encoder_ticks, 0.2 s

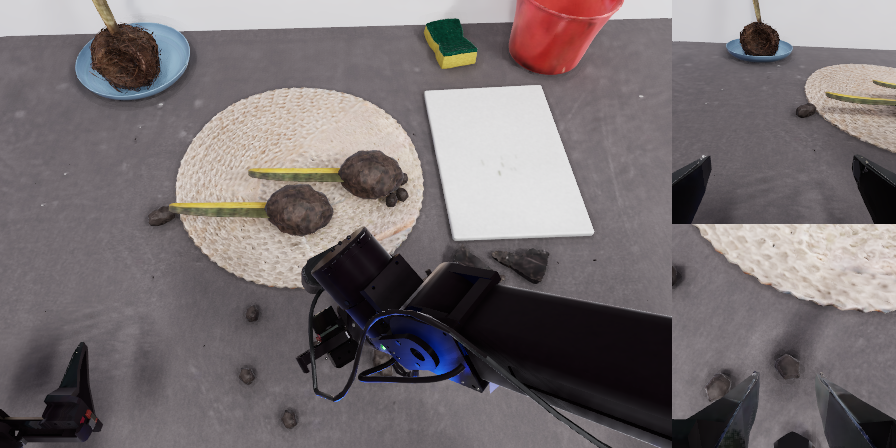R joints 47 101 61 -22 9 13, 296 -28 42, 40 23 -89, 51 -86 1, 36. L joints -1 2 0 -11 2 -3, 235 295 113, 97 -5 -24, -4 -100 6, 92. Camera 75 -4 602, 53 -1 -84, -3 -100 0
2580,3199,2739,1796,2153,2196,36,2041,2068,2048,1918,2076,2017,92

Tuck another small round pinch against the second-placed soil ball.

2575,3233,2730,1838,2150,2190,36,2041,2068,2048,1918,2076,2017,92
